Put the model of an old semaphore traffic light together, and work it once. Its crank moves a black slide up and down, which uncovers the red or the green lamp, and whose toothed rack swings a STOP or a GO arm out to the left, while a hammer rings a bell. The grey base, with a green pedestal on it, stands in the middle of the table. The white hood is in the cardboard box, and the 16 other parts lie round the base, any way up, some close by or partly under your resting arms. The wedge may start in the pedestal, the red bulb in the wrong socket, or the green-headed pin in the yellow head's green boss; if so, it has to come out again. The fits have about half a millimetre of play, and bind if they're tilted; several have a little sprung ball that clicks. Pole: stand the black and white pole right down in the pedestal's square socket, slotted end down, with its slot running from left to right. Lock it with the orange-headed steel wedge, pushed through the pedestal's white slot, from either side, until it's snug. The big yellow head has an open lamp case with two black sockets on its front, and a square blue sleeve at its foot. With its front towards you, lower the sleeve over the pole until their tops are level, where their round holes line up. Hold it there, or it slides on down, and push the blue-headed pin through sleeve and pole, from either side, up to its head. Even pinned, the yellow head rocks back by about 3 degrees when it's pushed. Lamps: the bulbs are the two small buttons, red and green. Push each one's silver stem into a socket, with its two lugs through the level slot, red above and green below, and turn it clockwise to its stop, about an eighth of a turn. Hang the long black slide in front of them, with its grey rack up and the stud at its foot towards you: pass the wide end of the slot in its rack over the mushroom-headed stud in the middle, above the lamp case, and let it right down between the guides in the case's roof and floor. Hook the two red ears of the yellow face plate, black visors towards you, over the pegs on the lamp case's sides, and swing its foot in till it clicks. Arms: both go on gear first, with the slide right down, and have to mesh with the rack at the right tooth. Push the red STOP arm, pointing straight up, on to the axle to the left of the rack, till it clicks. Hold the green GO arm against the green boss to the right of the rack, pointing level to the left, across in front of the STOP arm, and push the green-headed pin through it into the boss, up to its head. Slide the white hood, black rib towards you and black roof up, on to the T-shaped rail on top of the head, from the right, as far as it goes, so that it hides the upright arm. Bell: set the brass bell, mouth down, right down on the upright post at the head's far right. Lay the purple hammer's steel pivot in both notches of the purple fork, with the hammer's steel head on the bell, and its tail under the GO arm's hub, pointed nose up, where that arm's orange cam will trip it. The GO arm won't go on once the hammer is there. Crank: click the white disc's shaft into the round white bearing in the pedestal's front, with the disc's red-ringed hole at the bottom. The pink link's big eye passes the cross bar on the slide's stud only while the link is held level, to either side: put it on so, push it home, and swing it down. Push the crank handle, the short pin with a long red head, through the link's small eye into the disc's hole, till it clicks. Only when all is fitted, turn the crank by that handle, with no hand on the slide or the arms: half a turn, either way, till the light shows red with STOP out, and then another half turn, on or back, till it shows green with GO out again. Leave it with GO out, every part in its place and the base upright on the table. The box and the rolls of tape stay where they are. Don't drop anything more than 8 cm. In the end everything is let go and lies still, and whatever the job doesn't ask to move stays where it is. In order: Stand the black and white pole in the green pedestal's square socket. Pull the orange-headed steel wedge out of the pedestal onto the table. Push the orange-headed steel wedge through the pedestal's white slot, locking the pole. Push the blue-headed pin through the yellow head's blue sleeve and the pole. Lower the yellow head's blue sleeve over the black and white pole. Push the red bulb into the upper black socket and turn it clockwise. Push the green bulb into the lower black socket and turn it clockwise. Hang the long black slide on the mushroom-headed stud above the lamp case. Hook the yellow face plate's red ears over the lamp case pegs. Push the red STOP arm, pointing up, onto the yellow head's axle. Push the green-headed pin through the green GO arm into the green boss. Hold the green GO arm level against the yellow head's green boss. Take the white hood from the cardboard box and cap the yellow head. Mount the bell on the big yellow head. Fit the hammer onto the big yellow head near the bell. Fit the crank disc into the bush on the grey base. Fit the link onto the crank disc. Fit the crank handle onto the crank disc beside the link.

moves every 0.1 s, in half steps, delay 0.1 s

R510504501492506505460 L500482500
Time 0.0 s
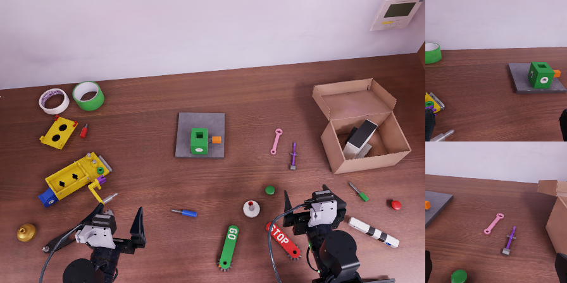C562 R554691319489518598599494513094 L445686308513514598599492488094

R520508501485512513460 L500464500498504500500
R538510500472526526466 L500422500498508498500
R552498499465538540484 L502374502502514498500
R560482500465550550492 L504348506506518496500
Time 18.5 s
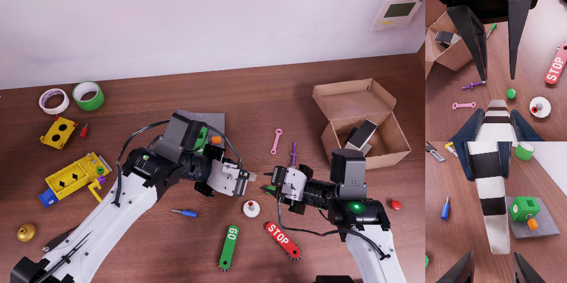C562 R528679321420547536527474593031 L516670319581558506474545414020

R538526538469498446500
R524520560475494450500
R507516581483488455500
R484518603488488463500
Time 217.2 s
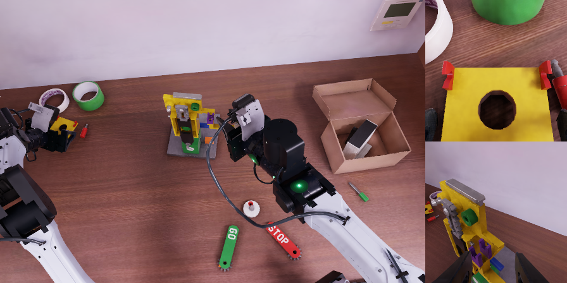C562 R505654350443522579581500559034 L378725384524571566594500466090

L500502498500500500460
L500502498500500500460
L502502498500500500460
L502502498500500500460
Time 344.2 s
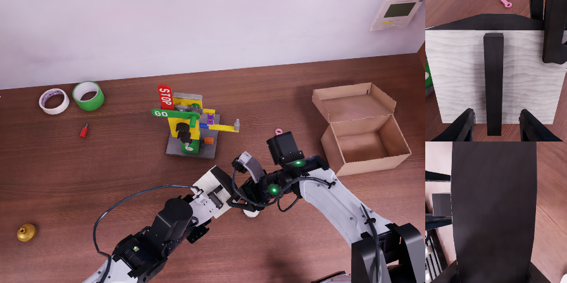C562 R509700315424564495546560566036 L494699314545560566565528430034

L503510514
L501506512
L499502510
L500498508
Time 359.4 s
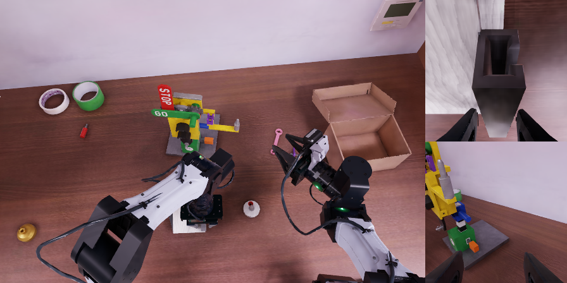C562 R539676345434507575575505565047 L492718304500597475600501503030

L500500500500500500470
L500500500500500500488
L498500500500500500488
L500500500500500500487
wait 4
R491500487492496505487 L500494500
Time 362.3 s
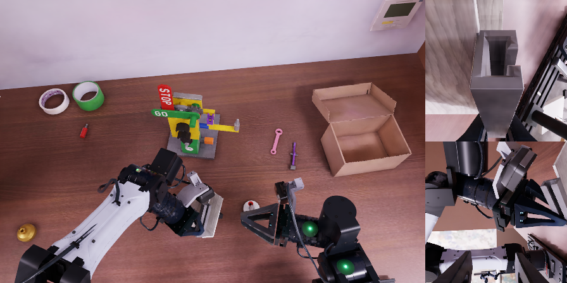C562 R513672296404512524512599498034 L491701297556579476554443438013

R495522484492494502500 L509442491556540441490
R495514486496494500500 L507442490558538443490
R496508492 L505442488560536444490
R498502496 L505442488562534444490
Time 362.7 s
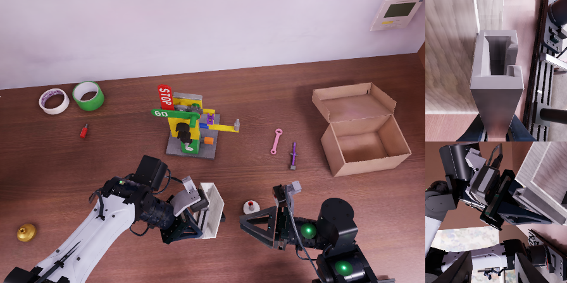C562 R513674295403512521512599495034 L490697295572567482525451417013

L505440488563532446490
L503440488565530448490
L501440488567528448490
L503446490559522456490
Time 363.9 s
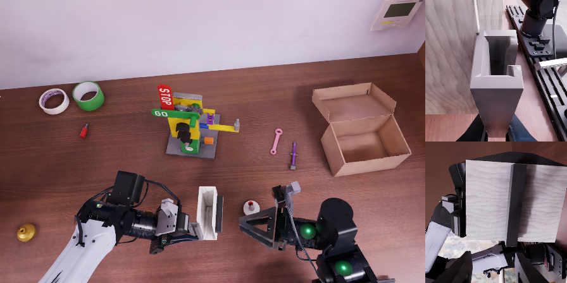C562 R512675294403513521512599495034 L489689291590544491494491401013

L500484502504500494490
L500490502
L500494502
hold
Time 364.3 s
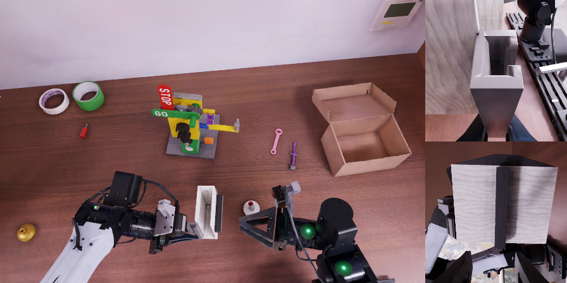C562 R512675294403513521512599495034 L490687291591541491494493400013

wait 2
R494504502
R488506501498502502500
R484508505
R483510509492506500500
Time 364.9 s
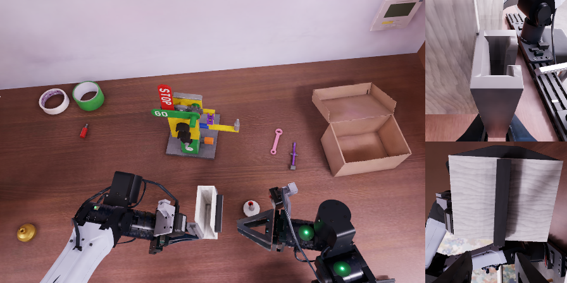C562 R510675293402511517511599498034 L490687291591541491494493400013

R491508513492508500500
R497506516492510500500
R501504514494508500500
R501502512496506500500
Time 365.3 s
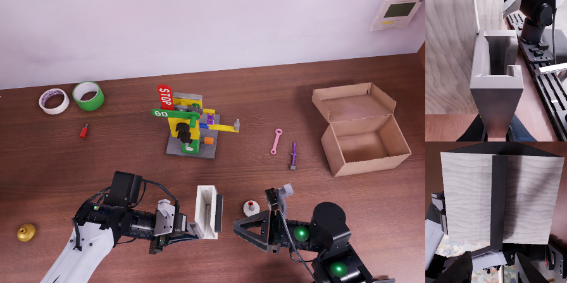C562 R509676293402512518511599496034 L490687291591541491494492400013

R493502512496506500500
R485504513496506500500
R479506513496506500500
R477508515494506500500
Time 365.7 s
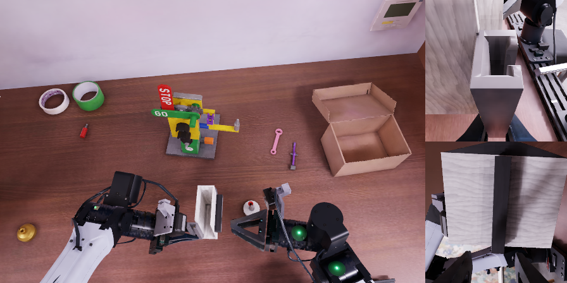C562 R507676293402511518511599497034 L490687291591541491494492400013

R479508517494508500500
R481508517494508500500
R489506515494508500500
R489504515496508500500
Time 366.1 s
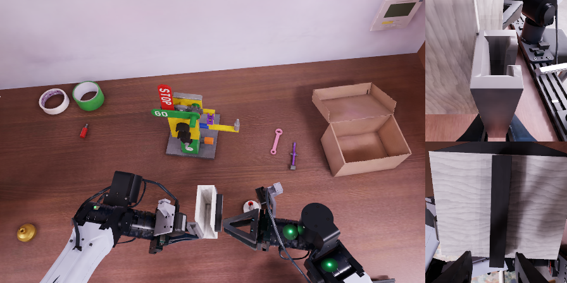C562 R503677294402512518511599496034 L490687291591541492494492400013

R487502513496506500500
R487504511496506500500
R489502511496506500500
R489500511
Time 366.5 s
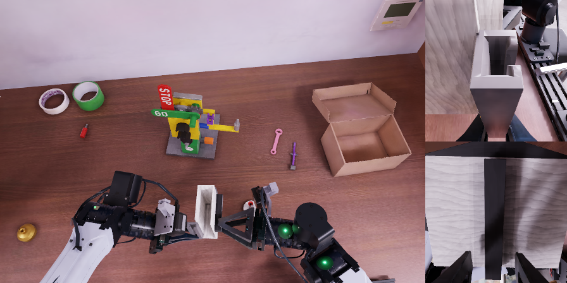C562 R501677295402512518511599495034 L490687291591541492494492400013

R493500512
R497498510
R500496508
R500494508
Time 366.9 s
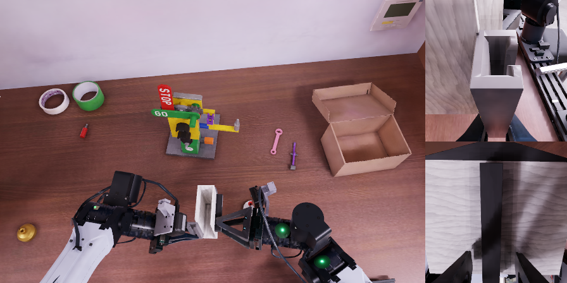C562 R500678295403512519511599494034 L490687291591541492494492400013

R500496506
R500496506
R500496506
R500496504
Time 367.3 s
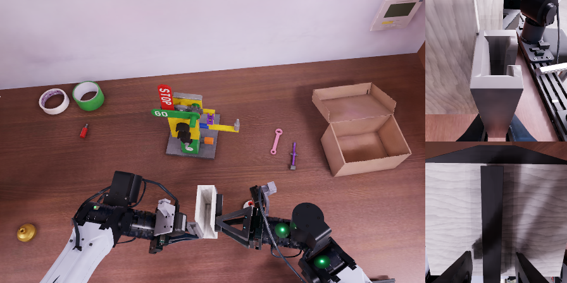C562 R500678296403512520511599494034 L490687291591541492494492400013

R500496502
R500496502
R500496502
R500496500
R500496500
R500496500
R500496500
R500496500
R500496500
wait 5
R498498500502500500466
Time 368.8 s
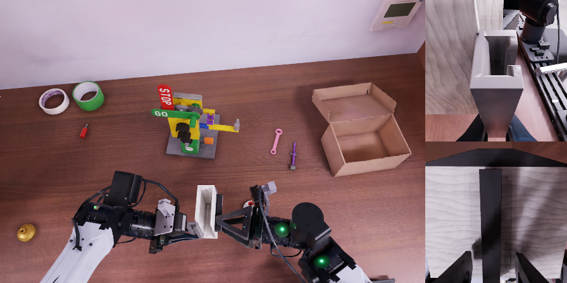C562 R500678296403512521511599493034 L490687291591541492494492400013

R498498502502500500466
R500498500500500500489
R500498500500500500489
R500498500500500500489
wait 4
L500498500500502498514
L500498500500502500512
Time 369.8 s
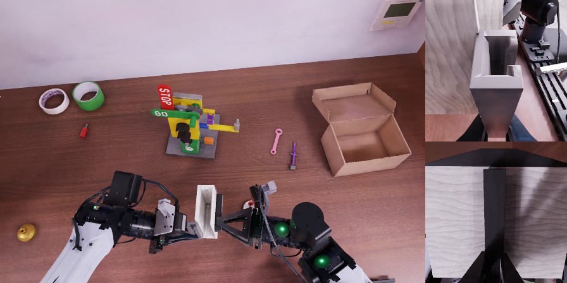C562 R500677296403512521511599493011 L489687292591542492494493400014

L500500500502502500510
L500506498
L498510496
L498510496
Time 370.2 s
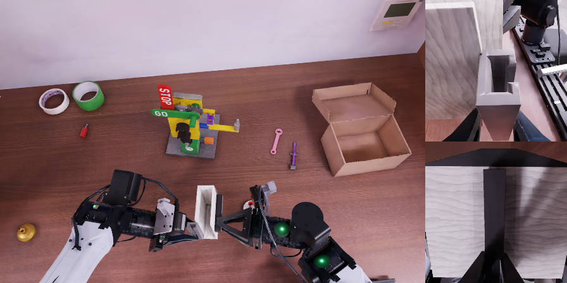C562 R500678296403513521512599492012 L490686292591541492494495400024

L498508496
L498508498
L498508498
L500508498
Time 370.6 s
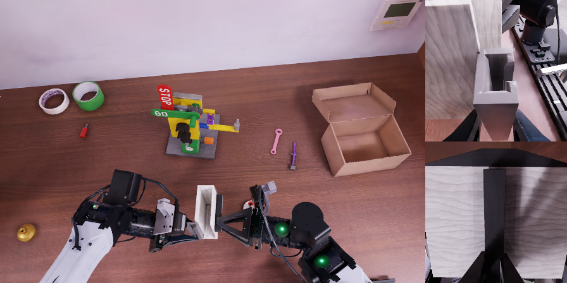C562 R500678296403513521511599493012 L490686292591541492493495400024

L494506500
L490502497
L478496503
L469486508
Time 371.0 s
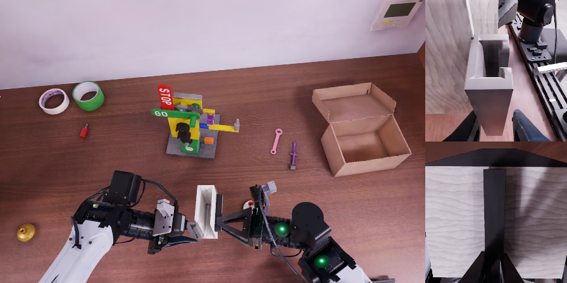C562 R500677296403512521511599493012 L488687290590542490494489401024

L461474518510500497500
L455468521516502497500
L453458545522498495500
L452450565528496494500
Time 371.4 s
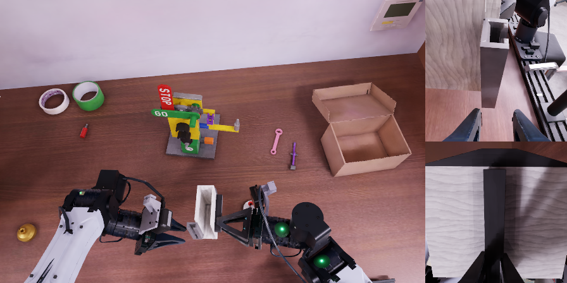C562 R500677296403512521511599493012 L481684291590541490497483402024

R505484514506506502490 L456440593526490494500
R509466525512512505490 L459434614524486493500
R517430545521522511490 L462426624519480491500
R526400562531532516490 L464422626513476489500
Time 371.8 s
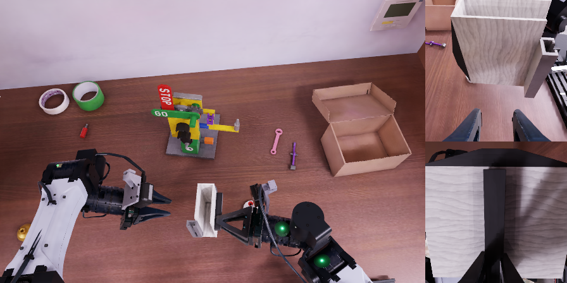C562 R500675297403511523510599495012 L474675307592540500503493400024

R528392570541540513490 L464418624507474486500
R526402568544542509490 L464416626503474486500
R522430571548546497490 L462416626499472484500
R517448575551552489490 L462418626499472484500
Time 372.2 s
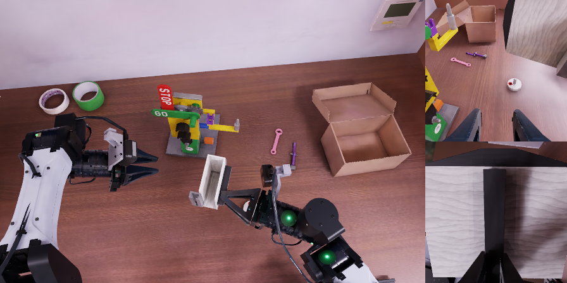C562 R504657308410495543503598517012 L467662330592536516517502401024

R517460577551556481490 L462418624495472482500
R517466575552556475490 L462416622493472482500
R522464573552560473490 L463418618491472481500
R524458570552560471490 L465420614487472481500
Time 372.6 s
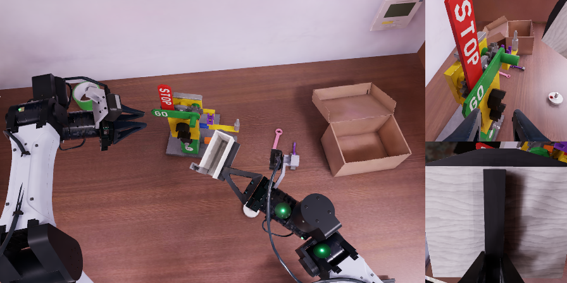C562 R504653318420491560516592535012 L461651349590531530529508405024

R526460566548562467490 L471436588485478481500
R530464564544564465490 L478454567481482483500
R532466558540566462490 L486474537483488487500
R535468556537566460490 L491486519489494491500
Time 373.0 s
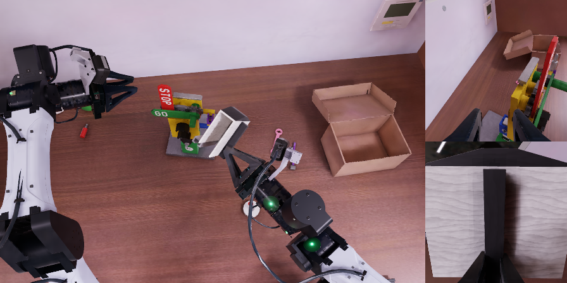C562 R507646328440483578543576549012 L457642364588526539540502408024

R533474554533566458490 L493490510494496494500
R527478554529564456490 L494492508
R519488553523562449490 L496494506
R513492553519562447490 L496496504
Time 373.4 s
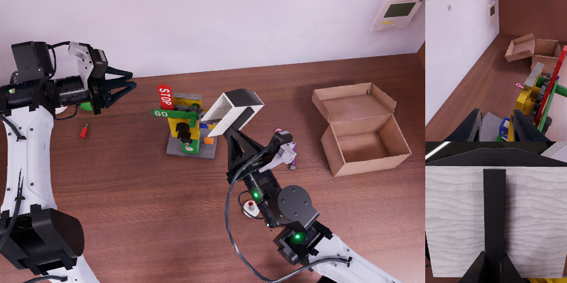C562 R509642336462479590569558543012 L456641365588525540541500409024

R509498549515562445490 L498496502
R505504544511560445490
R506514538506560442490
R504520534502560440490
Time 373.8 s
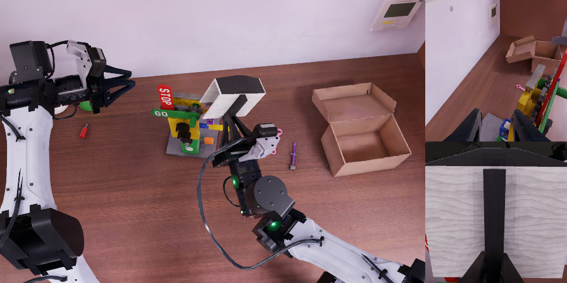C562 R507641344483477596590535524012 L456640366588525540542499409024

R500526526496558442490
R497532522492556441490
R487530517491546451490
R477528513490538459490
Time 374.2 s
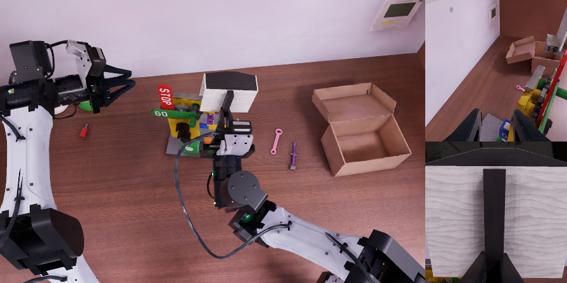C562 R505644348504479598599512499012 L456640366588524540542499409024

R473520508492524471490
R474514504493514480490
R486506503495508488490
R492504502496504492490
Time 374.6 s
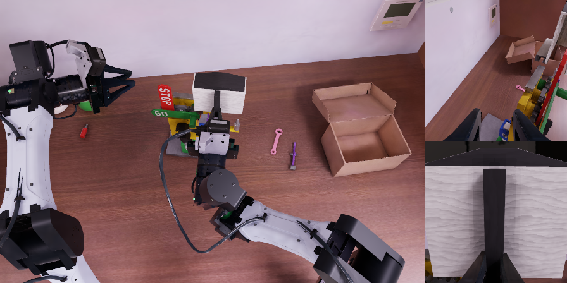C562 R502646349512481598599501488012 L456640366588524540542499409024

R494506500498502494490
R492508500498500494490
R490508499498498494490
R490508499498498494490
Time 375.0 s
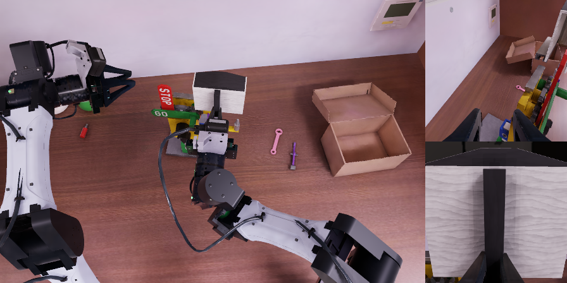C562 R502646349513481597599501487012 L456640366588524540542499409024

R492506502
R494504502
R496502502
hold
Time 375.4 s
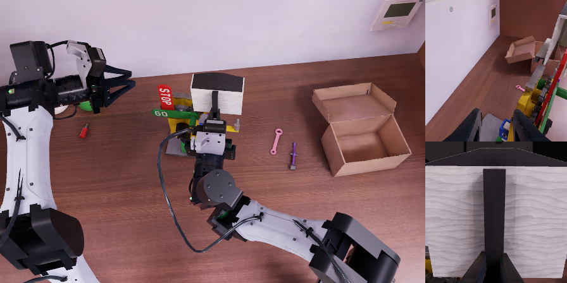C562 R501646349513482598599499487012 L456640366588524540542499409024

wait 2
R498502498
R498506494500500504490
R498510492
R501514490502502506490
R502514494502504506490
